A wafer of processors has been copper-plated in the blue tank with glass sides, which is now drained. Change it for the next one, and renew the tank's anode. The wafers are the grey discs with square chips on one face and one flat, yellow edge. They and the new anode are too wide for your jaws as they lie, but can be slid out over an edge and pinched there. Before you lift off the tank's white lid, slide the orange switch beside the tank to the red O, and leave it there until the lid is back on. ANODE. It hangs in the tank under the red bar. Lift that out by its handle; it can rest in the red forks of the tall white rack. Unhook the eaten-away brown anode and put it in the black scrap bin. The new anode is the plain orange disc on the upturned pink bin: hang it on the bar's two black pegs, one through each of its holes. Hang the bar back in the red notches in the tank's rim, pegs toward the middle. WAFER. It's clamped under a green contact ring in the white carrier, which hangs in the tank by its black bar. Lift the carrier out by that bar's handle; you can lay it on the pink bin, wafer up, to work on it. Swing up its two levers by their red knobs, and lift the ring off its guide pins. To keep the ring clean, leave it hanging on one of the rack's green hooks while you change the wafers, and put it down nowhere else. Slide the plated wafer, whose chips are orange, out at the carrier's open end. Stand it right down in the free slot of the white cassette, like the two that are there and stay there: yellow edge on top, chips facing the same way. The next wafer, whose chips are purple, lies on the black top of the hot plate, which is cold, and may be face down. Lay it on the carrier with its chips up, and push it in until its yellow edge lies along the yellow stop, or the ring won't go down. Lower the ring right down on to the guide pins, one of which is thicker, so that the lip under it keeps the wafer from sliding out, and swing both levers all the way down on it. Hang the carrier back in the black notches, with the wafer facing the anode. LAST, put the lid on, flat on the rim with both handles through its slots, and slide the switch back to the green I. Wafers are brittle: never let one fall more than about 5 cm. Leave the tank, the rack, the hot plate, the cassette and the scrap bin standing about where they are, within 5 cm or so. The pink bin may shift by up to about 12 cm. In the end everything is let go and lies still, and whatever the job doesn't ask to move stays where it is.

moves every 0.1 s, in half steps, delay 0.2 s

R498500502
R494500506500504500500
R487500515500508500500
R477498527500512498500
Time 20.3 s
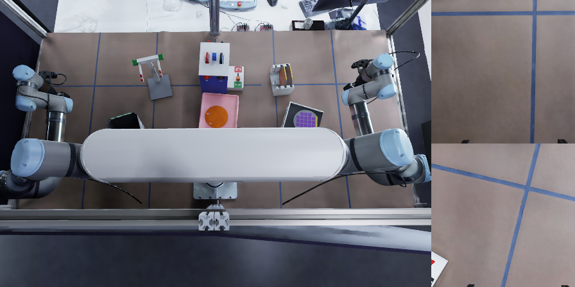C578 R683850402505600498597496525088 L272846382497600493600503502088

R465498537500518498500
R454498550502522498500
R440498560502528498500
R429498569502532498500
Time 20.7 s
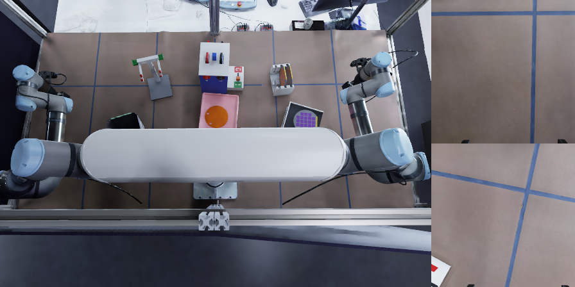C578 R681850405505600497598496520088 L272846382497600493600503502088

R415496577502538498500
R403496584502542498500
R391496588502546498500
R377494591504550496500
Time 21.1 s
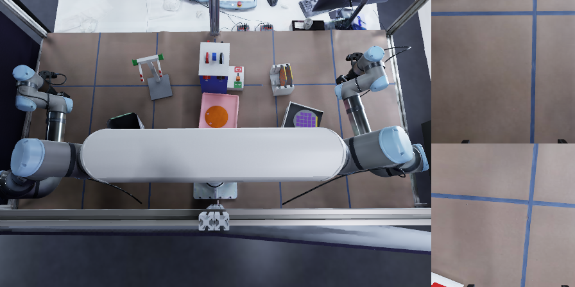C578 R673850413505600498600495507088 L272846382497600493600503502088

R366494593504554496500
R352494594504556496500
R340494594504558498500
R327492593506560498500
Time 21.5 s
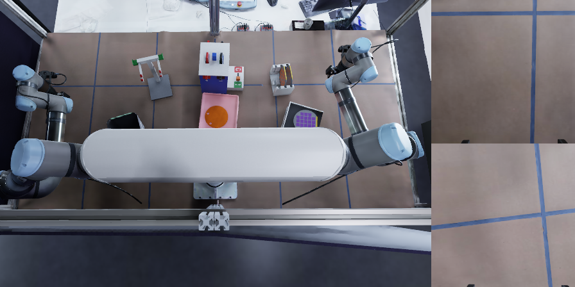C578 R659849423506600498599494487088 L272846382497600493600503502088

R317492589506562500500
R307490584506564500500
R299490578506566500500
R291488570506568500500
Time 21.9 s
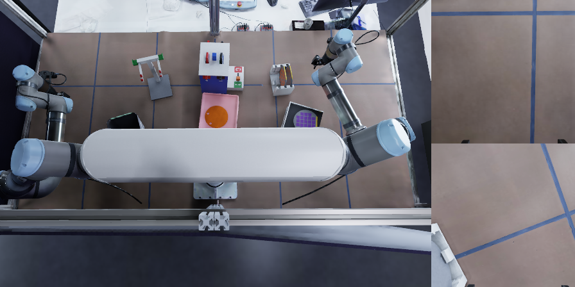C578 R639848435507600498593493463088 L272846382497600493600503502088

R284486562506568500500
R280484555506568502500
R276482545504568502500
R275480537504566502500
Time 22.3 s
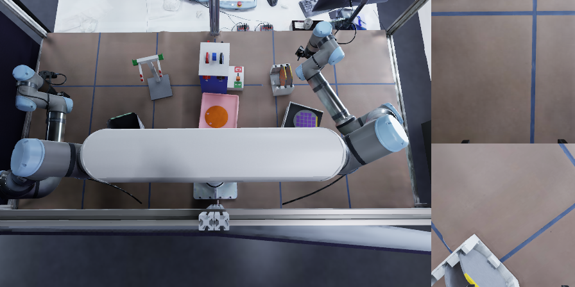C578 R615847443506600499579494439088 L272846382497600493600503502088

R275478527504566502500
R277476519504564504500
R280474509504564504500
R286472502504562504500
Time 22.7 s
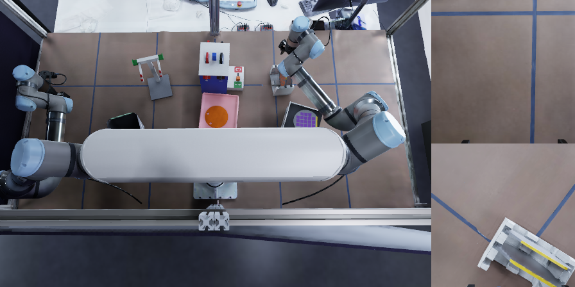C578 R588845448505600499559496419088 L272846382497600493600503502088

R294470494502560504500
R303470488502556504500
R313470483502554504500
R325470479502550504500
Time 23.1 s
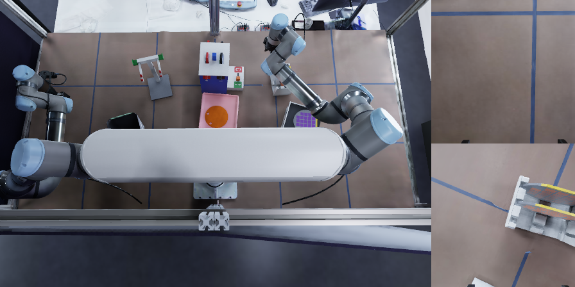C578 R563842449504600500536498407088 L272846382497600493600503502088

R339470478502546504500
R353472476500542504500
R371474475500536504500
R387476476500532504500
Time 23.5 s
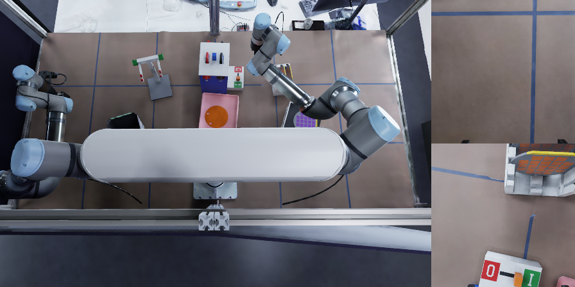C578 R542838447502600500516500401088 L272846382497600493600503502088

R405478480500526502500
R425482483500522502500
R445488488500516502500
R466492491500510500500
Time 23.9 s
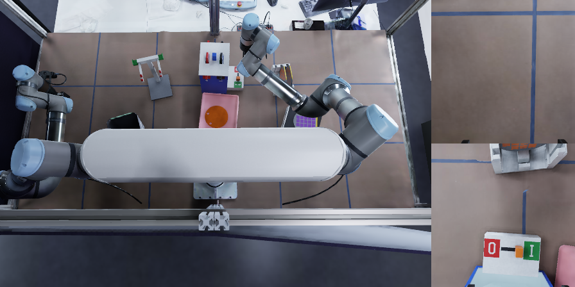C578 R528835445501600500502500400088 L272846382497600493600503502088

R480496495
R488498496
R494498498
R496498498
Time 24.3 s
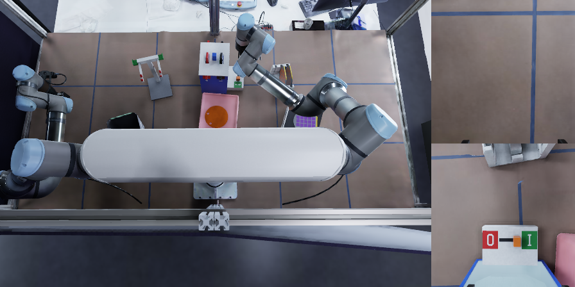C578 R523834443500600500497500400088 L272846382497600493600503502088

hold
hold
hold
hold
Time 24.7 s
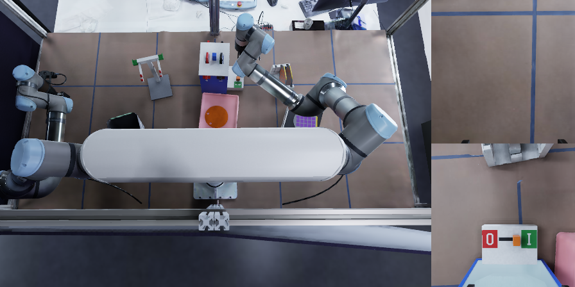C578 R522834443500600500496500400088 L272846382497600493600503502088

hold
R502532502
R508600502498504502500
R516670499498506502500
R522690495498508502500
R520654493498506502500
R516604493
R512560496
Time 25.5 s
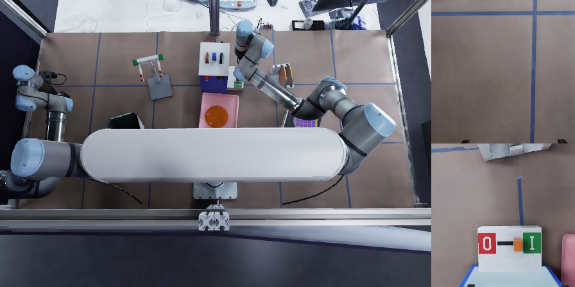C578 R523849443500600499494499400088 L272846382497600493600503502088

R508532498
R506516500
R504508500
hold
